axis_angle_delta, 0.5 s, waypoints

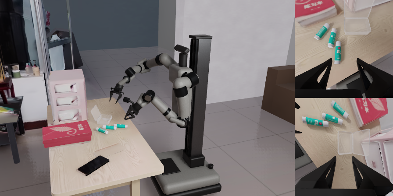R 516 -135 142, 48 23 -85, 85 -37 37, 44. L 449 17 76, 64 -27 -72, -40 -92 -1, 69. Base. Camera 797 1654 824, -27 -90 -34, -96 29 0

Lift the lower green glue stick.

right position: 0.0 0.0 0.0; gripper: 4.5
left rotation: 0.41 -0.62 0.67 0.1; gripper: 7.0
base: 2.3 0.9 -0.3
